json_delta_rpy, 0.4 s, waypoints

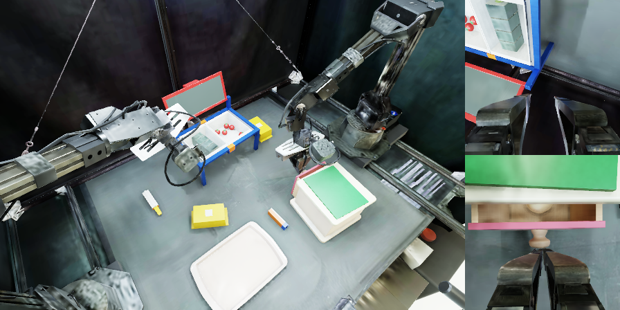R 10 -180 57, -35 4 -94, 12 99 0, 0. L 243 135 213, 56 -26 -78, -8 93 -37, 27. Camera -246 265 681, 53 -38 -76, -59 -81 0

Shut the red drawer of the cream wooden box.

{"right": {"position": {"x": -14.3, "y": 0.0, "z": 1.9}, "rotation": {"roll": 0.3, "pitch": -0.1, "yaw": 0.2}}, "left": {"position": {"x": 0.0, "y": -0.1, "z": 0.0}, "rotation": {"roll": -0.1, "pitch": 0.0, "yaw": 0.0}, "grip": 0.41}}
